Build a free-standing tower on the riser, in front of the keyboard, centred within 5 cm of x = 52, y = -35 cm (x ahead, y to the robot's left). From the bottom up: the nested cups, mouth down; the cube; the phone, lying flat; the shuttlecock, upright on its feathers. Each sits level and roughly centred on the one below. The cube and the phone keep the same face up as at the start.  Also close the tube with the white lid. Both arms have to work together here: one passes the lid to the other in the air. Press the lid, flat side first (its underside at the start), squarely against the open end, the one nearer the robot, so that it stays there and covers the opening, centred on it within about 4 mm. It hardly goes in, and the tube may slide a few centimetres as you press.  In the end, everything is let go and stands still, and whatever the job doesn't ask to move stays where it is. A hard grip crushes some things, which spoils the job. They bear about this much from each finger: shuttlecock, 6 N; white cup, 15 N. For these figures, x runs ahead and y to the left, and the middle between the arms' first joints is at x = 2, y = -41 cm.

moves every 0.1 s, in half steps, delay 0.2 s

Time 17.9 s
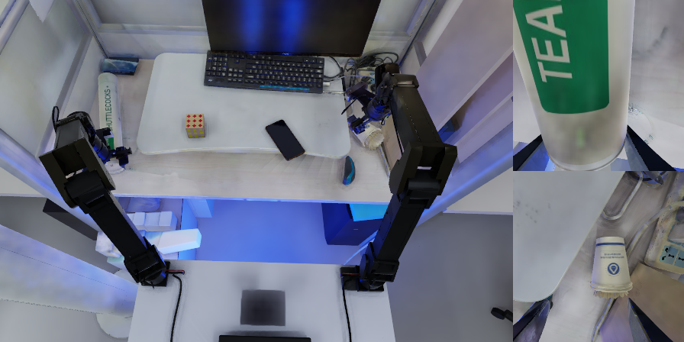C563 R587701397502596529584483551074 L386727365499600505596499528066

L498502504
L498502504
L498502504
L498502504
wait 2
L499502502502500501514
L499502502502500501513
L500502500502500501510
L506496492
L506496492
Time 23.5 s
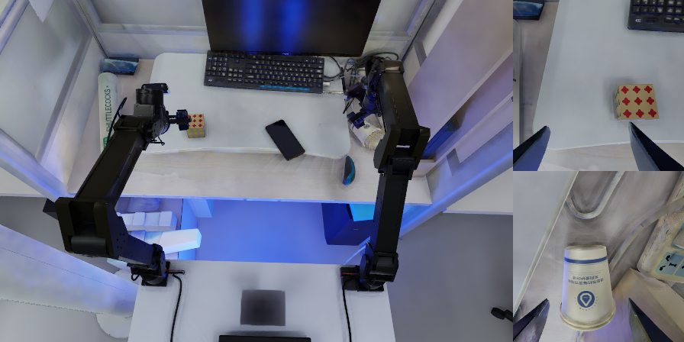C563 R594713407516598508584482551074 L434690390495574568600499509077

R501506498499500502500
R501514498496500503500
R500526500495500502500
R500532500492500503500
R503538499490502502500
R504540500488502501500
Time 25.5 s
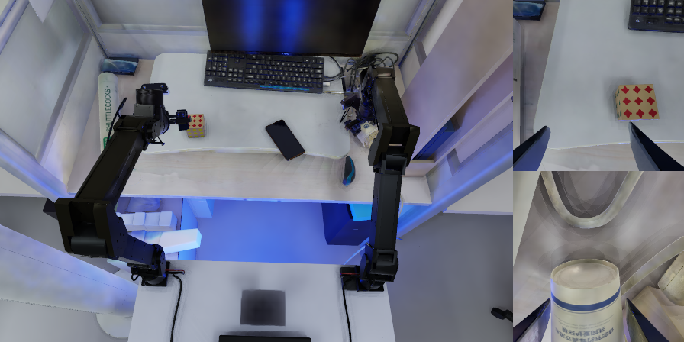C563 R596726407516599497585488551068 L434690390494573568600499509077

R500500500500500500494
R500500500500500500494
R500500500500500500495
R500500500500500500495
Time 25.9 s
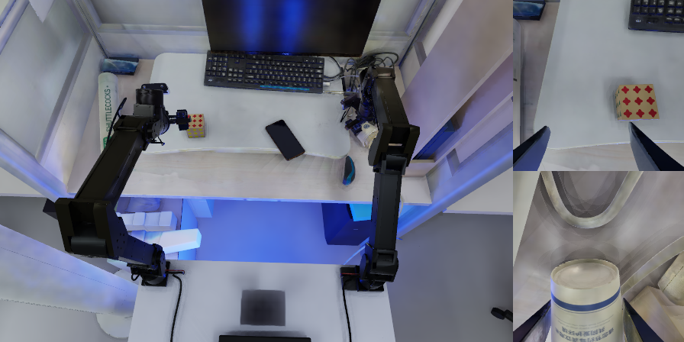C563 R596726407516599497585488551063 L434690390494573568600499509077

R499494497500498500507
R500486496501496498500
R497466492504492497500
R496448491508486497500
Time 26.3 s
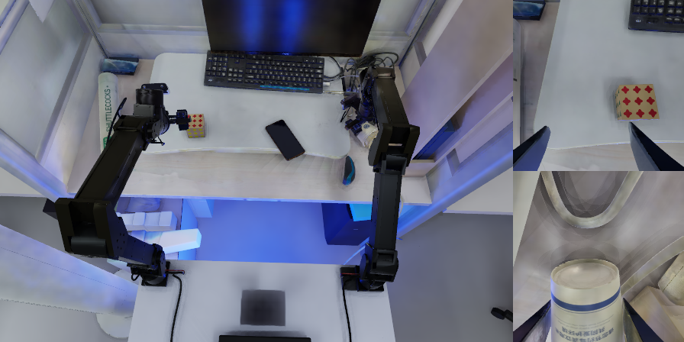C563 R596726406516599496585488551063 L434690390494573568600499509077

R487428494513478495500
R479420496516472495500
R454426506520464492500
R438434516522458491500
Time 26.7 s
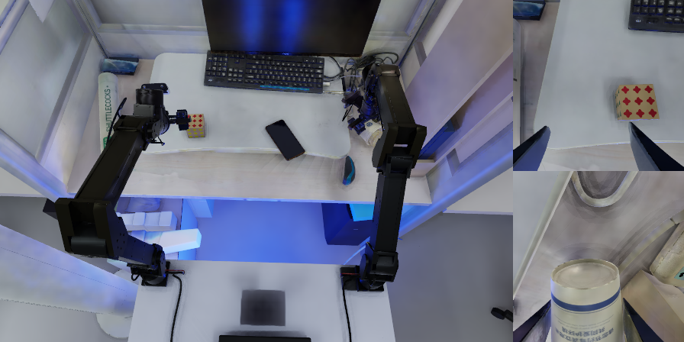C563 R594716404517598503579484559063 L434690390494573568600499509077

R411454532525452490500
R396468542527452491500
R379486554527450491500
R370496559527450491500
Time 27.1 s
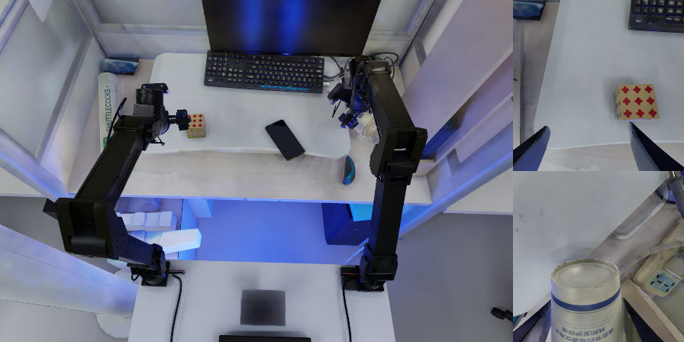C563 R579707408518596521559472575063 L434690390494573568600499509077

R367502561528452489500
R367508561528452489500
R382506558527458491500
R397498554524462492500
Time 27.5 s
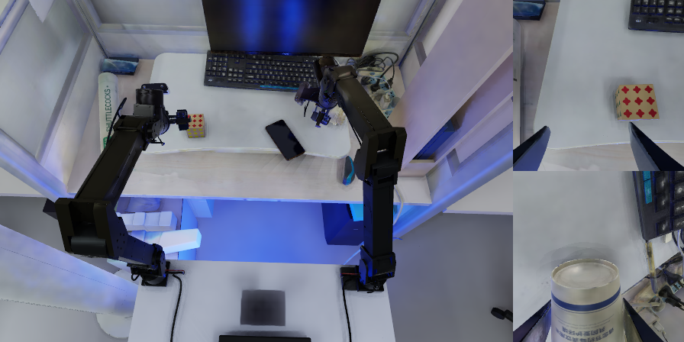C563 R553709417513591540532458585063 L434690390494573568600499509077

R425496543519472494500
R446496533516480495500
R471494522511488496500
R490492515507496499500
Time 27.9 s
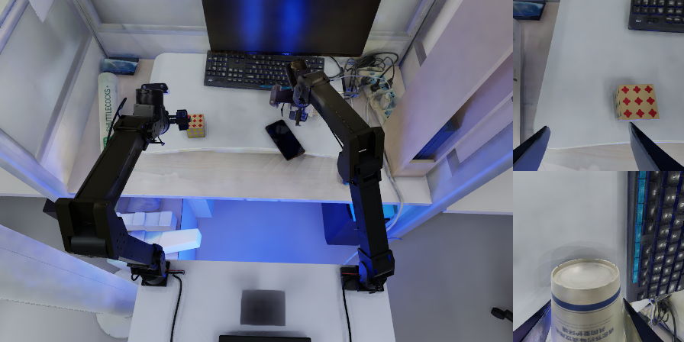C563 R537710424507586551513449585063 L434690390494573568600499509077

R497492510
R498494508
R498494508
R499494506
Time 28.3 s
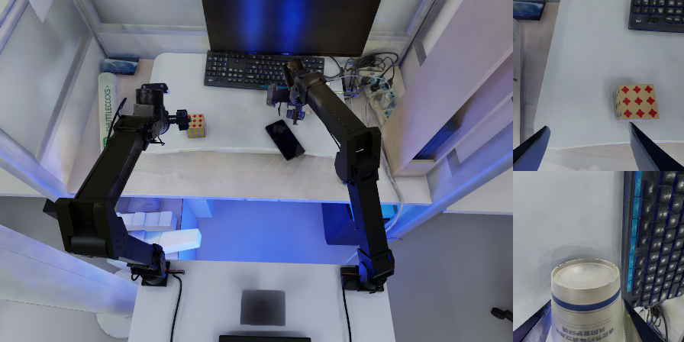C563 R536710425506585552512447584063 L434690390494573568600499509077

R499494506
R498496504
R499498502
hold
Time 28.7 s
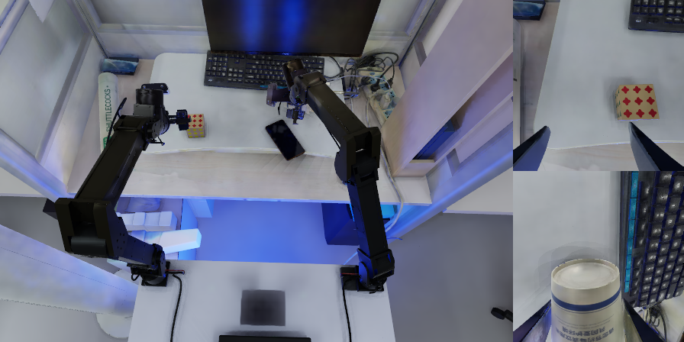C563 R536710426506584553512446584063 L434690390494573568600499509077

hold
hold
hold
R503498499503500508500
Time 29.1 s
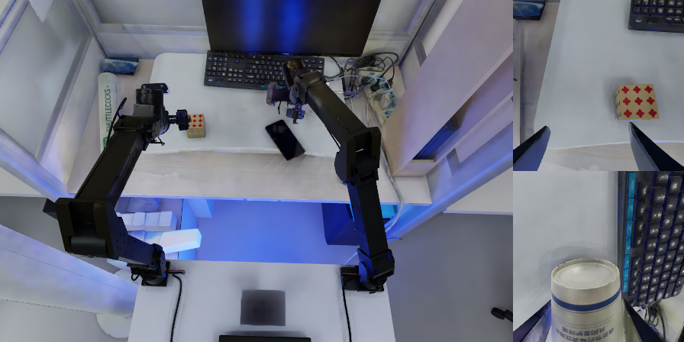C563 R536709426506584554512446583063 L434690390494573568600499509077

R506494496503500517500
R510480498506500532500
R515466501512502544500
R519462503514502556500
R518460500516500566500
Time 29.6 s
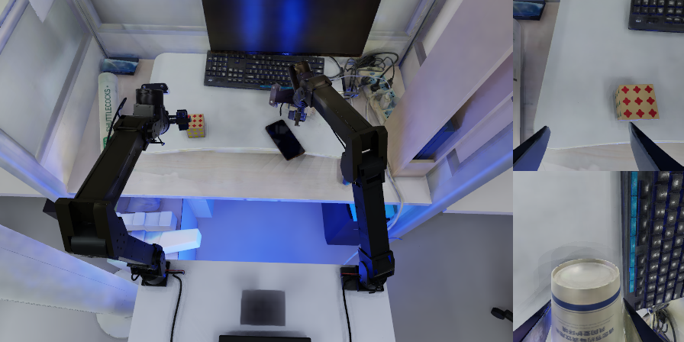C563 R538710424497584554518447583063 L434690390494573568600499509077

R518458500516498571500
R520456501518498572500
R521458499516498571500
R524460496516498571500
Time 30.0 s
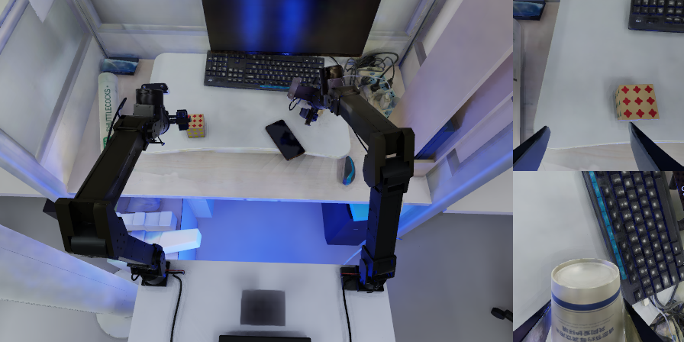C563 R544706424469573561539451578063 L434690390494573568600499509077

R525464495515498568500
R525466495515496568500
R525470495516496566500
R525474495517496564500
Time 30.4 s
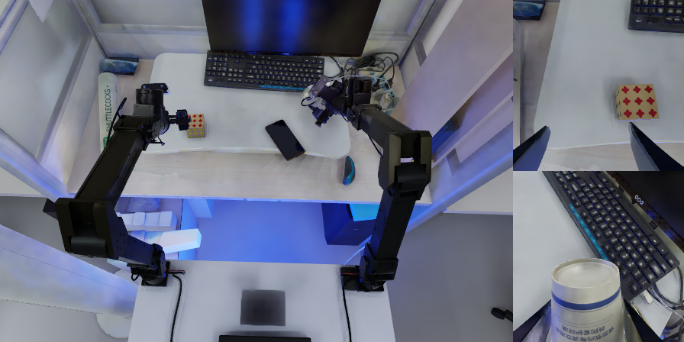C563 R550702423445550567559466573063 L434690390494573568600499509077

R528486494514496561500
R529490490513496560500
R527488491512496553500
R522488491512496548500
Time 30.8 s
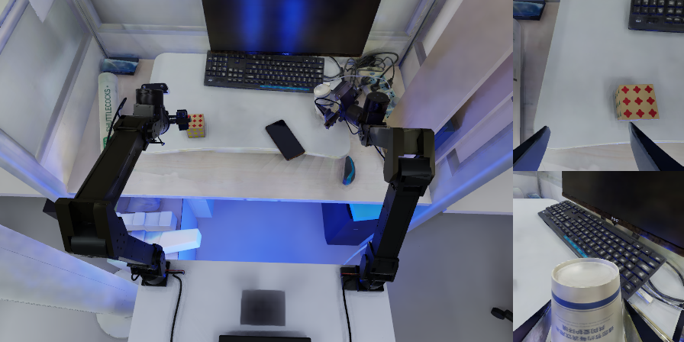C563 R557701422432516571570486570063 L434690390494573568600499509077

R515490492509496536500
R512492490506498528500
R508492493504498515500
R504496496501498507500
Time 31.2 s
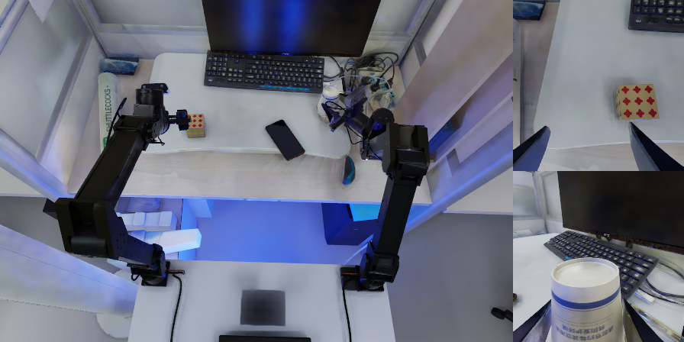C563 R560700421429495571571499571063 L434690390494573568600499509077

hold
hold
hold
R499486497
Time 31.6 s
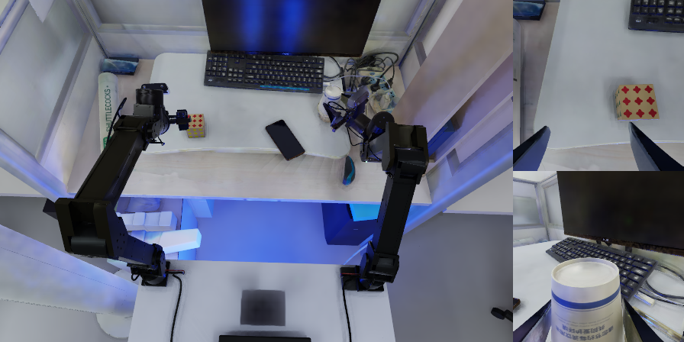C563 R561699421430493571571501571063 L434690390494573568600499509077

R500472500
R500446500
R500430500
R482422496500506500500
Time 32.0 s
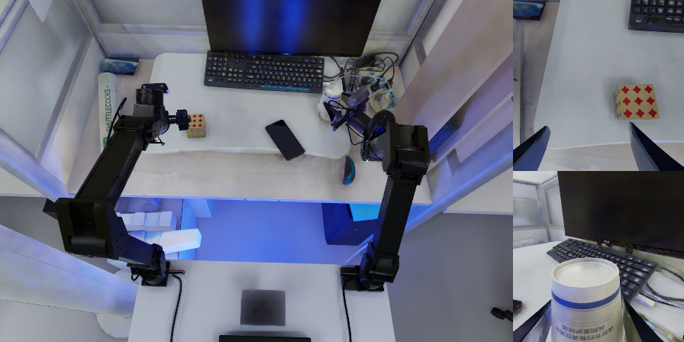C563 R561695421429493570570501571063 L434690390494573568600499509077

R468424493499512502500
R437444487499526502500
R417464483497534501500
R390494479498546499500
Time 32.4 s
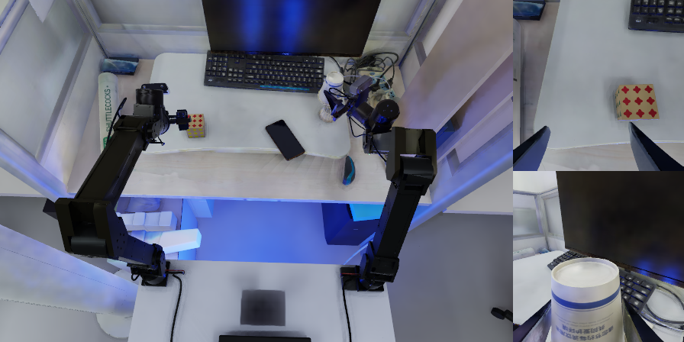C563 R555681419434492575575501566063 L434690390494573568600499509077

R380512476499554497500
R376534474499558497500
R381538474501560498500
R385546474501562498500
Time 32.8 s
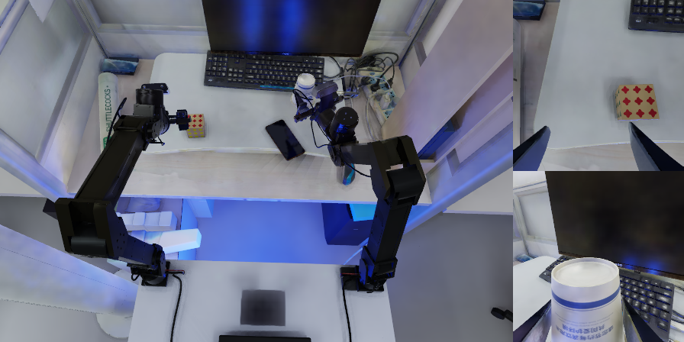C563 R533683415453494588588501547063 L434690390494573568600499509077

R385550472501562498500
R399550474503556499500
R412554474501550498500
R437552482500538500500
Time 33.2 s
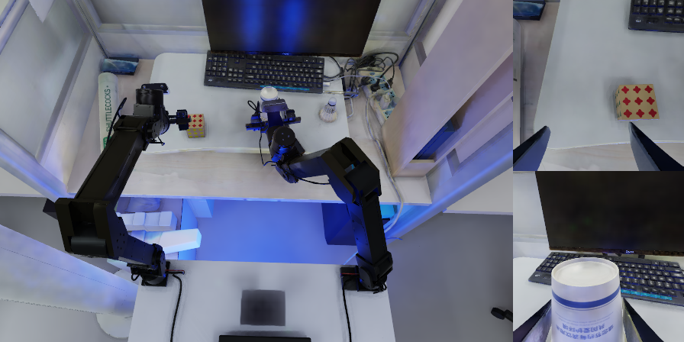C563 R507692410486494599599499514063 L434690390494573568600499509077

R458550486500530500500
R479540492500518500500
R493534496501510498500
R500518500
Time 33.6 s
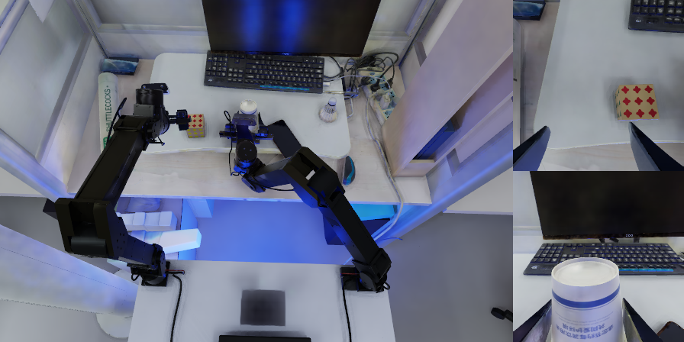C563 R494704406508494599600498492063 L434690390494573568600499509077

R502510501
R500502500
hold
hold
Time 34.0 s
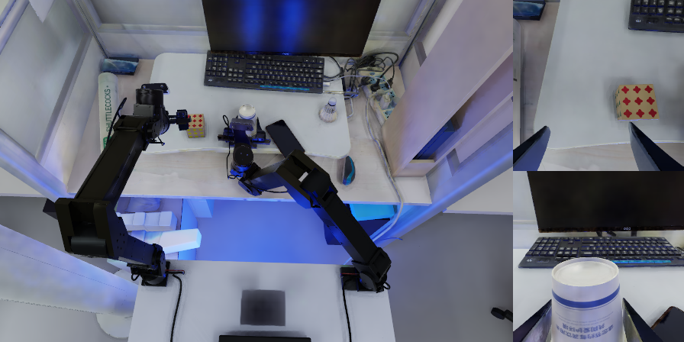C563 R494707406510493599599498490063 L434690390494573568600499509077

hold
R500498500500500500517
R500498500500500500517
R500500500500500500511
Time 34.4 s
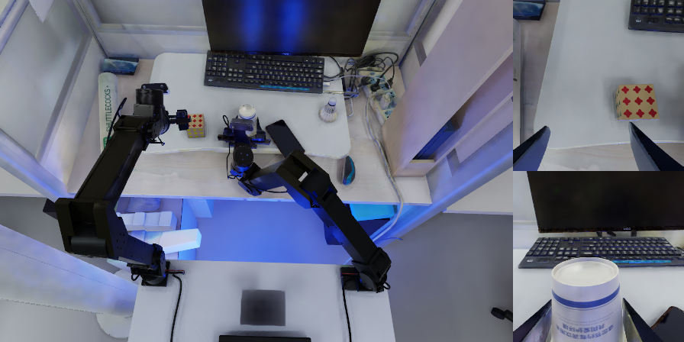C563 R494707406510493599599498490066 L434690390494573568600499509077

hold
hold
hold
hold
